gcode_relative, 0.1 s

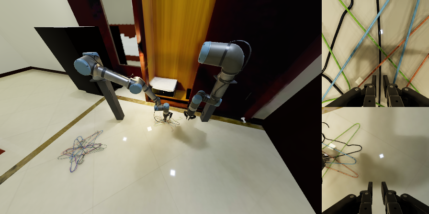R -233 -292 293, 10 4 -99, -51 -85 -8, 20. L -45 -52 15, 0 0 -100, -94 34 0, 16. Camera -891 -8 1075, 73 2 -68, 3 -100 0

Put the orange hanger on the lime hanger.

T1 G91 G1 X0.0 Y0.0 Z0.0 A0.0 B0.0 C0.0 S20.1
T2 G91 G1 X0.6 Y0.0 Z0.0 A0.0 B0.0 C0.0 S16.5
